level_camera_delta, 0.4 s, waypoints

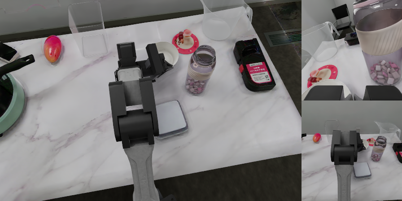R 70 761 517, 91 22 35, 28 31 -91, 5. Camera 804, 0 89 45, 100 0 0

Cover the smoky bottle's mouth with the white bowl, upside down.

R499455502492498495495
